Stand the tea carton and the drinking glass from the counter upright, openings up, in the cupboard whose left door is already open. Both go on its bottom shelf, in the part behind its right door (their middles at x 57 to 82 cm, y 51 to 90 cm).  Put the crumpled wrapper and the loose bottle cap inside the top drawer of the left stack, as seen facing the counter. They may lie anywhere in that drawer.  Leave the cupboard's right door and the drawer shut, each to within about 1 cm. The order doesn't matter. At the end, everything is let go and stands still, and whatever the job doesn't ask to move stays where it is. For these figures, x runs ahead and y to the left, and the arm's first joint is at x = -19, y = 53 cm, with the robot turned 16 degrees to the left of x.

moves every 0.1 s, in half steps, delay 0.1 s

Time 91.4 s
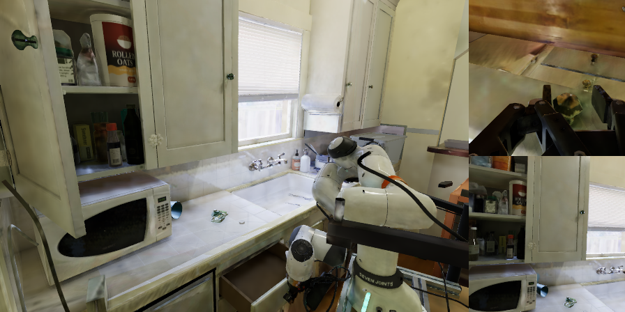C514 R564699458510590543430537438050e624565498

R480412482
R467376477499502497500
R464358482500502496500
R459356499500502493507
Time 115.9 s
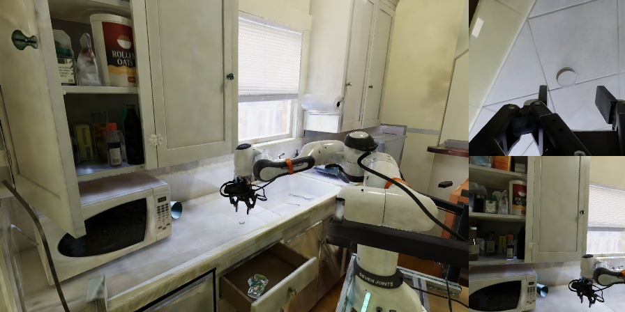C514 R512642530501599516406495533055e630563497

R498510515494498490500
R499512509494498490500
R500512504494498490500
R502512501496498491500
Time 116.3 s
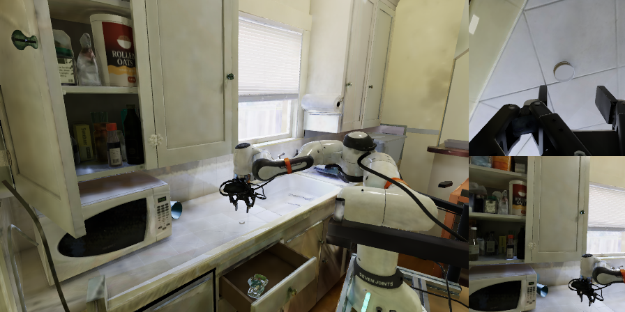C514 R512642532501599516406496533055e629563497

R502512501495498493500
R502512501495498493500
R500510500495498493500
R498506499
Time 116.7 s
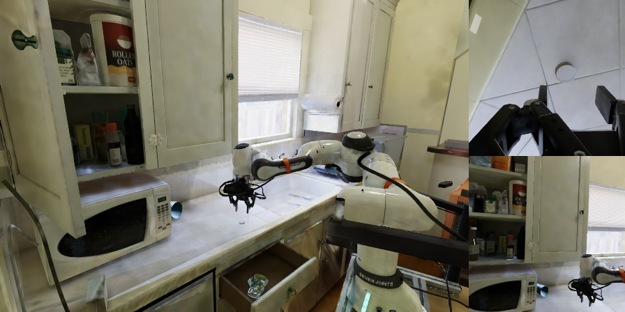C514 R512643532503599515405498532055e628563497

hold
hold
hold
hold
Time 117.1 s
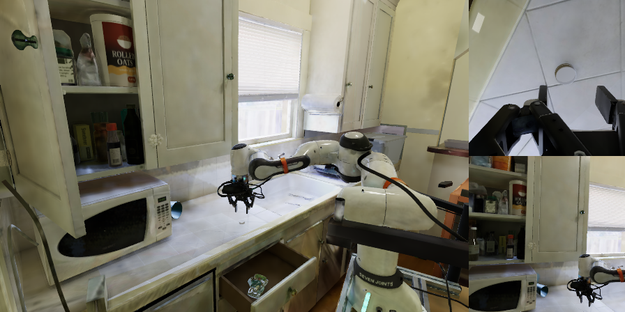C514 R511644532505599514405501532055e626563497

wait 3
R501522498
R499540497
R498550496
R491550499
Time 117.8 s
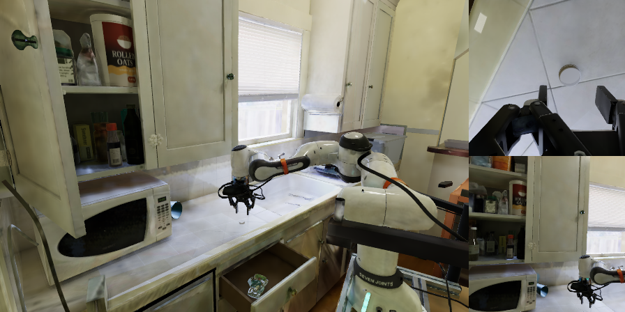C514 R513646532507599513405502532055e626564498

R485544503503498506500
R481536505505498507500
R481530505505498507500
R481522505505500507500
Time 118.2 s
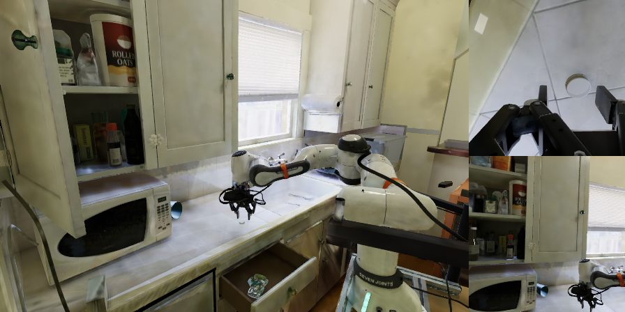C514 R514653531508599512405504532055e626566498

R481520505505500507500
R482520508505500507500
R482522508505500507500
R480520507505500507500
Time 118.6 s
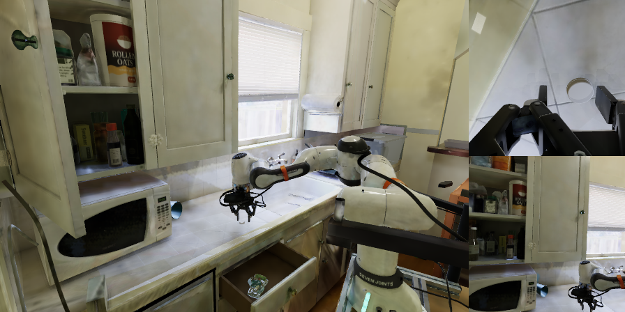C514 R514655532508599512405503532055e626568498

R480514507505500507500
R480508507505500507500
R480506507506500506500
R480504507506500506500
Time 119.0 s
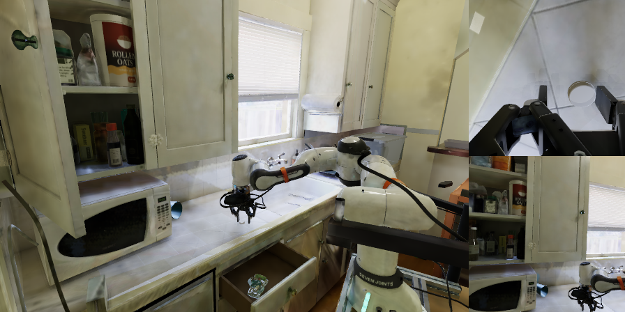C514 R514657532507599512405503532055e626569498

R480504507506500506500
R482504503504500505500
R487504502502502504460
R495502501501502503460
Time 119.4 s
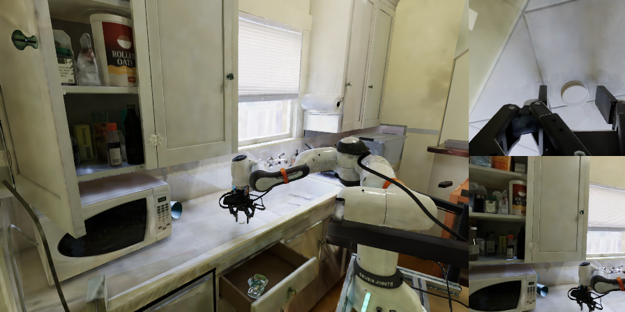C514 R512657532505599514405501531053e625569499

R499500502499502502460
R501500503500502500460
R502500501500500500470
R501500498500500500472
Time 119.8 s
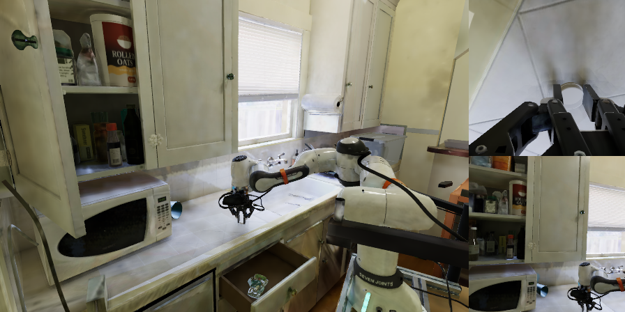C514 R512658533505599514405500532028e625569499

R501500498500500500472
R501500498500500500472
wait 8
R504480493
R506462490
R521448471501504498490
R536440454500508496490
R559448433502510489490
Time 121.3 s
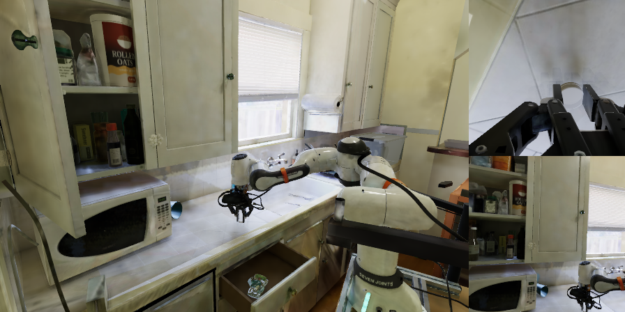C514 R511654530503599514406498533028e627568498

R573460422501512487490
R580470417502514485490
R584480414503514483490
R585486413503514483490
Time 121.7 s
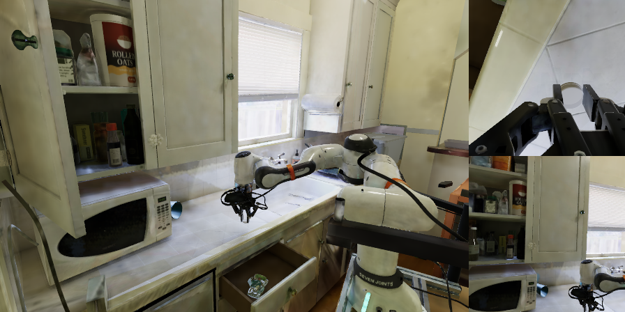C514 R516650520506599514408500538028e632565497

R585490413503514483490
R568490438503510486490
R569494440503510486490
R571496437502512485490
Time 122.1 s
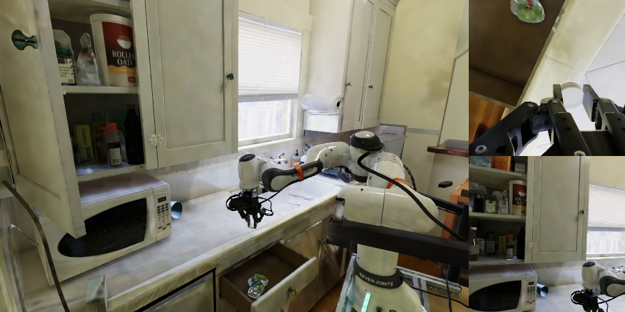C514 R524651509510599514410503543028e636562495

R578500427502514485490
R564496445501510487490
R570500446502510488490
R576504444502512488490
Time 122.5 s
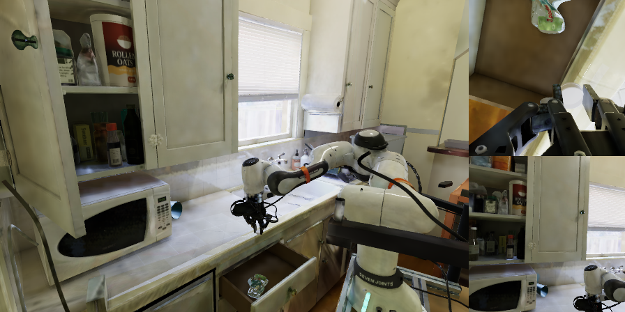C514 R530653500514598513413506548028e640560493

R583510435503514486490
R570504450502512488490
R575514458502512488490
R581524463502516488490
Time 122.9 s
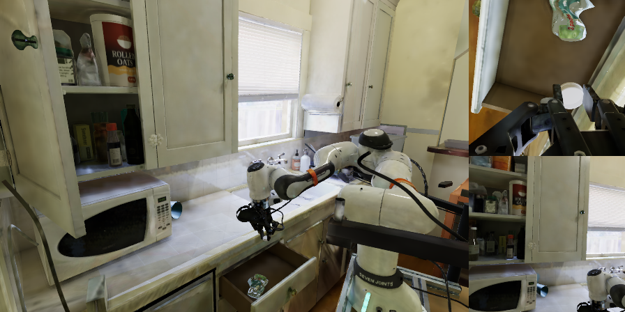C514 R538655491517598513416507553028e644560491

R572522475502512488490
R569532491503512490490
R566540510506512494490
R561560523506512497490
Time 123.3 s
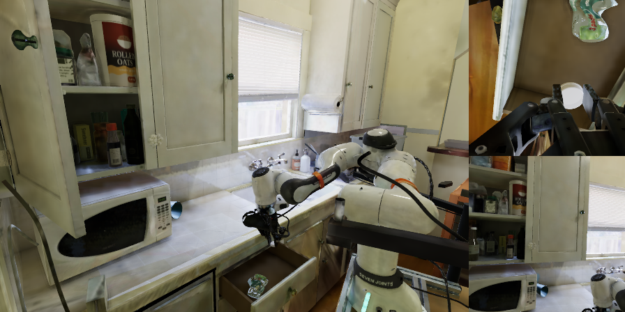C514 R545659487520597512420510559028e647559490

R554576526505510499490
R543580525503508499490
R533584519503506499490
R525586517
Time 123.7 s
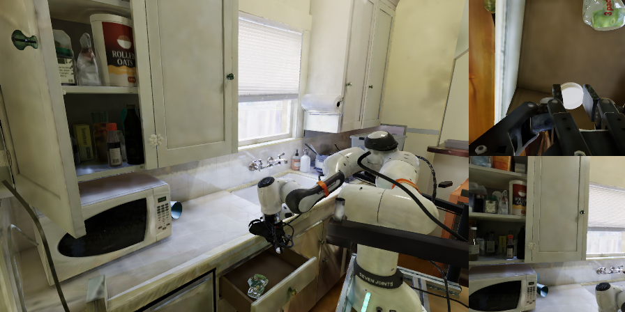C514 R552670490522597513423509563028e651562489

R518590517500504500490
R508566514
R500570512
R497572510500504500490
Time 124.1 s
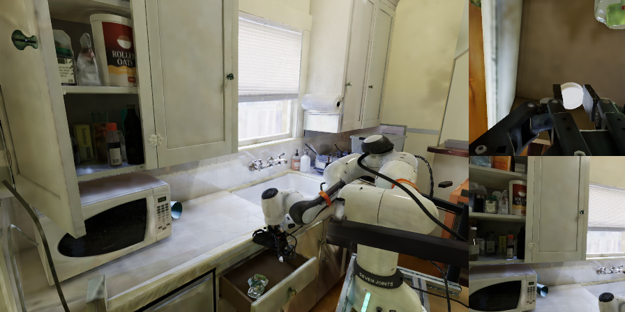C514 R556682492522597514424508564028e651565490

R497576510
R498574508
R496564507
R496552507e495550509
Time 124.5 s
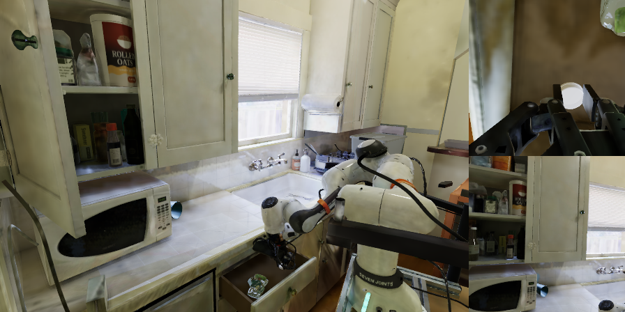C514 R556692492522597514424508565028e648570492

R497544510e499546506
R498530508
R500526507
R500524507
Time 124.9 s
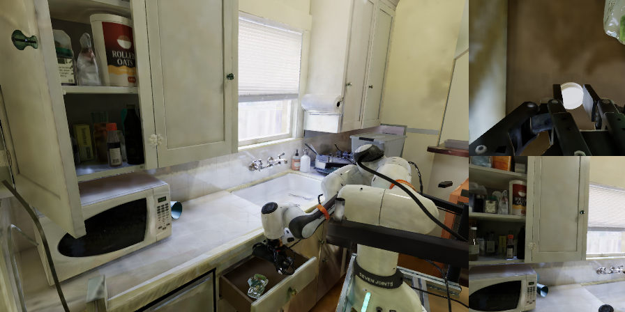C514 R556697492521597514424507565028e648575493

R500526507
R499526509
R499528509
R499524509
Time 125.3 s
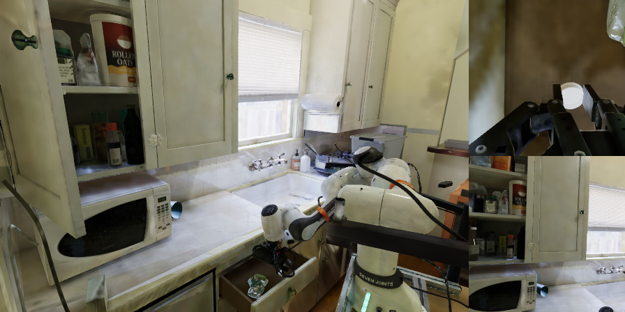C514 R556700492521597514424508565028e647577493

R499518509
R499512509
R499508509
R499508509
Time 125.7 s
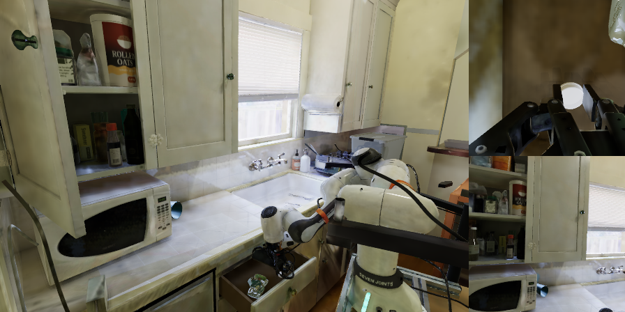C514 R556702492521597513424508565028e647579493

R500506507500500500514
R500506504500500500514
R500504500500500500514
R500502500500500500507
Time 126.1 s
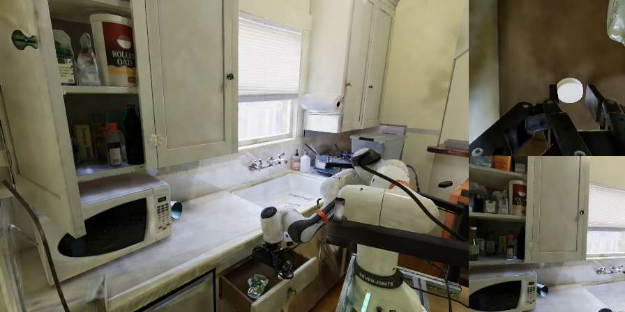C514 R556703493522597514425508565038e647579493

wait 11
R502488501
R502476501
R502440501
R503404499
R512370495
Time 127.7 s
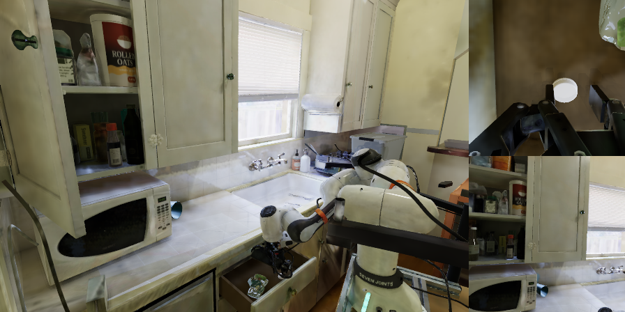C514 R554700494520597514425506566042e647578493

R524348495499498495500
R530366485501490491500
R534390473500484488500
R536426449497470485500e513442482
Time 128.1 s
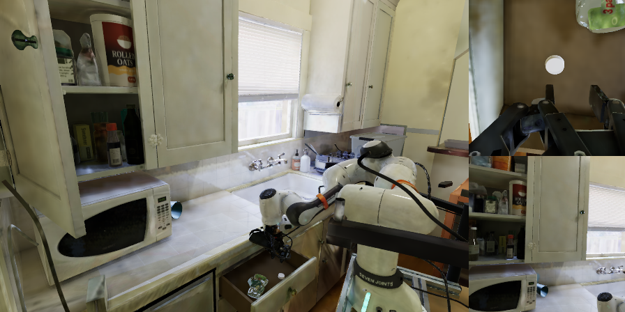C514 R552682494518597513424505565042e651570490

R534446429495460481500e500454488
R532464417496452479500
R531474414496448479500
R529482413497446477500
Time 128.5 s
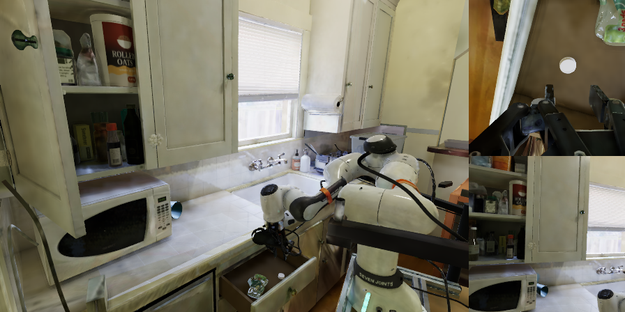C514 R553675485521597516414510550042e651565489

R527488416500444477500
R527490421502444476500
R525494424504444477500
R525498429506444478500
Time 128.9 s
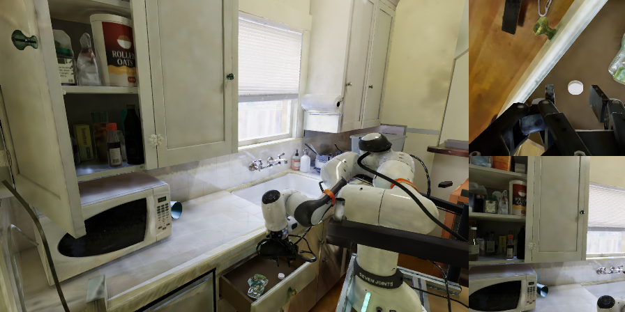C514 R554674469523595520404519522042e644563492

R525502432506444478500
R523506435507442479500
R523512439507442479500
R520516445509442480500
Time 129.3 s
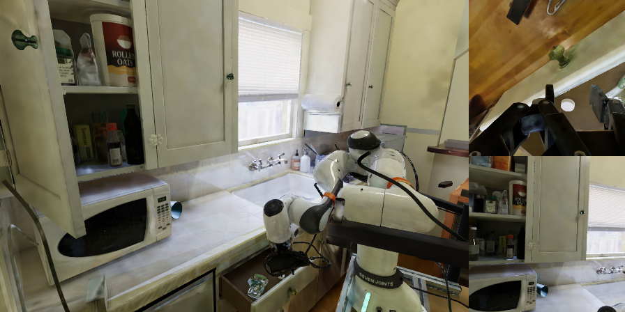C514 R555675458524594526403525499042e635561495

R518518448511442481500
R514522455511444481500
R512526459511444481500
R505538475510444483500
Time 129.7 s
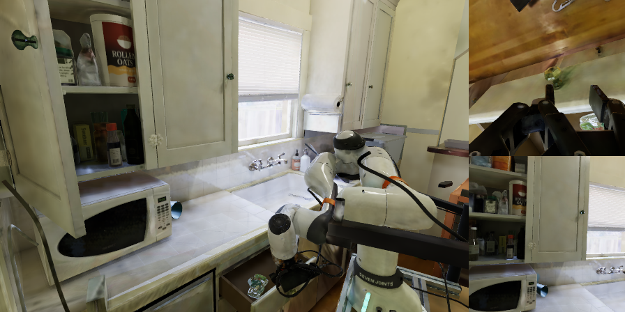C514 R556678448521591534409531473042e621561497

R500548488507444483500e406494499
R489558515506448485500e424496496
R477564533504450489500
R459552555505460496500
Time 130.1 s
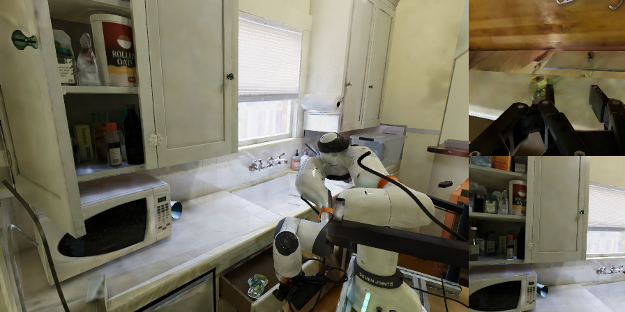C514 R554686444516589542422537450042e608563498

R450538568506470501500
R444518578509480505500
R442508585509484508500
R436500592512488511500
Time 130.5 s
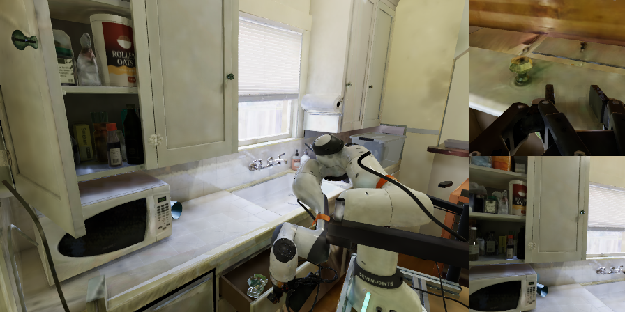C514 R547692451509589546429538441042e605564498

R430498603515488513500
R428496606517490514500
R429496604517490514500
R431496604515490513500
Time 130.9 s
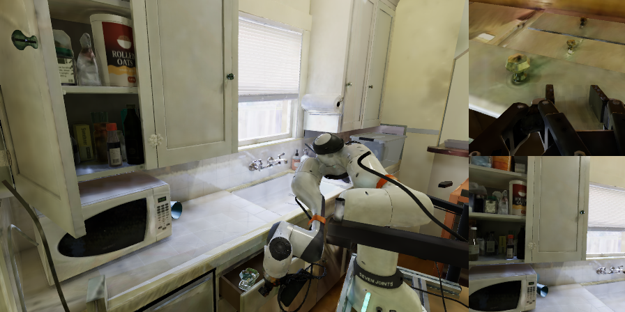C514 R538693462500586551429536439042e605562498

R432496602515490513500
R447494585513492510500
R452494581514494508500
R455494575514494508500
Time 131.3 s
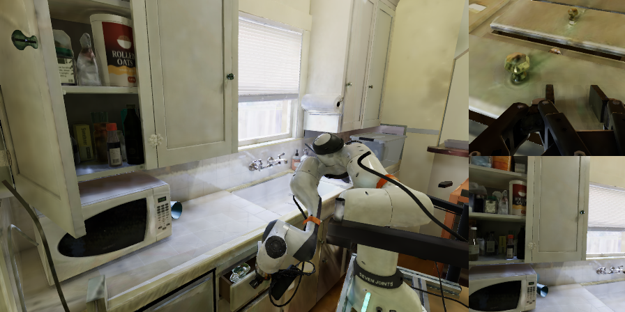C514 R529693473493583555429535439042e605562498

R465494561510494506500
R463494560510494506500
R465494556510494506500
R469494549509494505500
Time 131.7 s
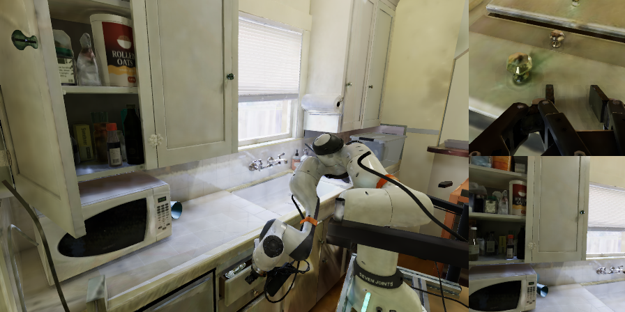C514 R524693479489581558428534439042e605562498

R470494548510494503500
R472494544508496502500
R476494542508496502500
R475494539508496502500
